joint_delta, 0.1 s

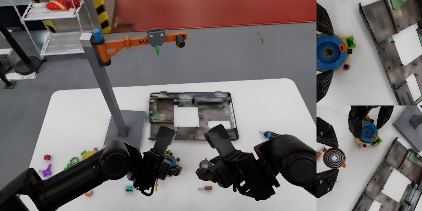R joints -36 -51 41 -123 -110 66 -57, 390 -122 126, 40 26 -88, 54 -84 0, 44. L joints -48 31 -67 -102 101 50 59, 433 6 42, 40 -22 -89, -46 -89 1, 68. Camera 144 -2 845, 56 5 -82, 1 -100 -5

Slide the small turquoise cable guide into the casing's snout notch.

R500500500500500500500456 L500500499502495499494465
